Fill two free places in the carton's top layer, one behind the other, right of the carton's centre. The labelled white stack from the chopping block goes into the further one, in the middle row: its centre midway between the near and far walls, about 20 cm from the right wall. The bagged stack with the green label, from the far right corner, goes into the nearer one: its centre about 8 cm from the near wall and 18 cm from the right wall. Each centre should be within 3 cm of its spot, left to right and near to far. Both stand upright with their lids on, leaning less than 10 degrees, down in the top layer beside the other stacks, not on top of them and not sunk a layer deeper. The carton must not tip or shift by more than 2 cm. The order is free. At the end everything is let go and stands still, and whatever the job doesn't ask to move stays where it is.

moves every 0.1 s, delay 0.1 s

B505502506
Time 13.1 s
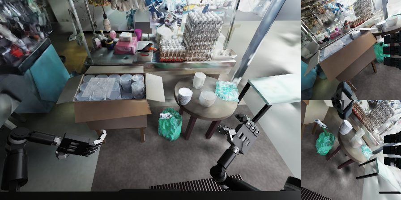C546 R611684376480576562403490480114e608644268 L393693362470533589595502531115e377643271 E500547

R499498501 L501501497 B509504509
R499498501 L501501497 B514506513
R499497501 L501502497 B517507515
R499497501 L501502497 B518508517
L501502497 B518508517
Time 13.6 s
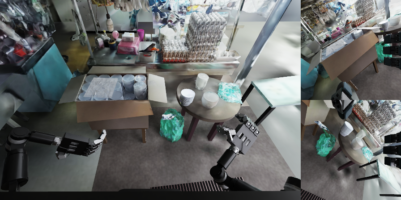C547 R616689375479576562403490479114e613650267 L397698360470533589595502532115e383649270 E500547

B518508518
B518508518
B518508518
B518508518
B518508518
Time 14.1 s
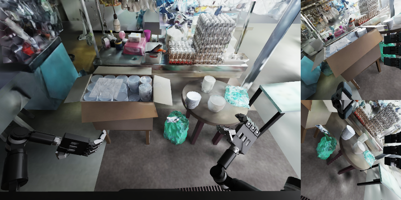C547 R613691375479576561403490478114e611651266 L394700358469533589595502532115e381650267 E500547

B518508518
B518508518
B518508517
B518508517
B518508518
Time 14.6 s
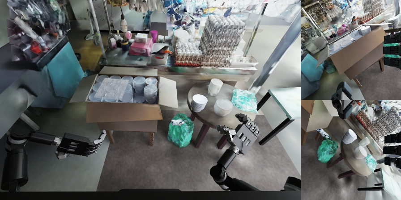C546 R616685372480576562402490480114e612646264 L397695360471533590595502530115e382645270 E500547

B518508518
B518508518
B518508518
B519508518
B519508518
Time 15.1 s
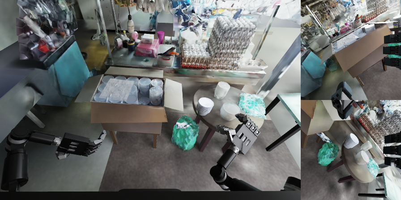C546 R617686372480576562402490481114e613646264 L398695361471533590595502530115e382645270 E500547

B519508518
B518508517
B518508517
B518508517
B518508518
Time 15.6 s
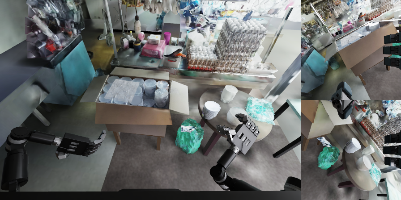C546 R615686374479576562403490479114e614646266 L397695358469533589595502532115e383645267 E500547

B518508518
B518508518
B518508518
B519508518
B519508518
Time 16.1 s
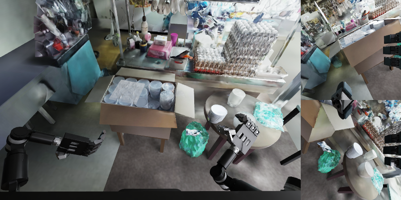C546 R614681377479576562403490479114e612641268 L395691362470533589595502531115e381641271 E500547

B519508518
B518508518
B518508518
B518508518
B518508518
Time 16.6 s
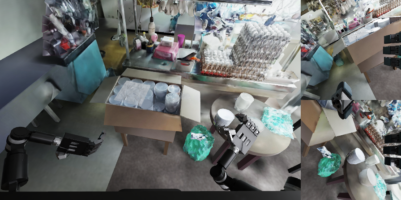C546 R618685370479576562403490479114e616645261 L400694355470534589595502531115e385644264 E500547

B519508518
B519508517
B519508517
B518508518
B518508518
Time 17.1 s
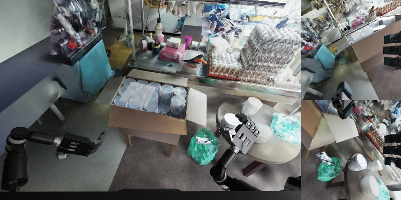C547 R617682373479576561403490479114e616642265 L399691357469534589595502532115e385641266 E500547

B518508518
B518508518
B518508518
B519508518
B519508518
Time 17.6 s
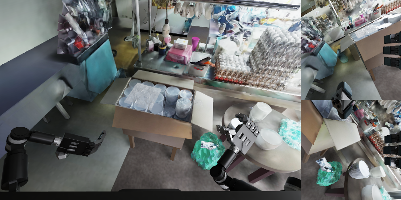C547 R614689369480576562403490480114e611649261 L396698356470534589595502531115e380648265 E500547

B519508517
B519508517
B518507518
B518507518
B518507518
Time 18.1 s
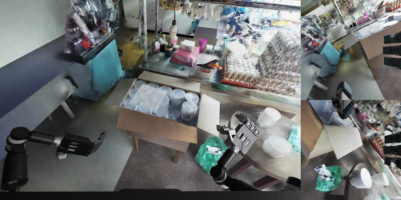C546 R616680374479576562403490479114e613640265 L397689359470534589595502531115e383640268 E500547

B518508518
B518508518
B519508518
B519508518
B519508517
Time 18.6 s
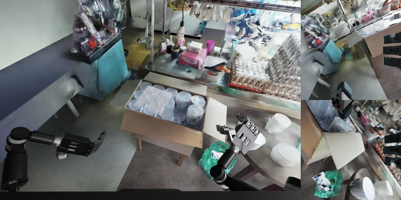C546 R617686373479576562403490479114e615646265 L399695358470534589595502532115e384645268 E500547

B519508517
B518508518
B518507518
B518507518
B518507518
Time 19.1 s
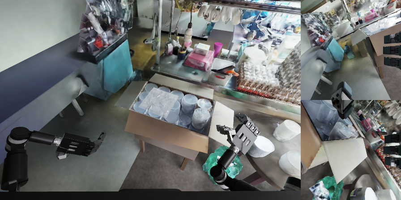C546 R617684375479576562403490479114e614644267 L398693361470534589595502531115e384643270 E500547

B519508518
B519508518
B519508518
B518508517
B518507517
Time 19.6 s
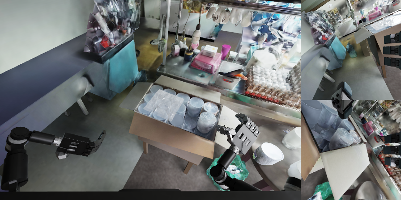C546 R616684371479576562403490479114e613644262 L397694356470534589595502531115e382644266 E500547

B518507518
B518507518
B519507518
B519508518
B519508518
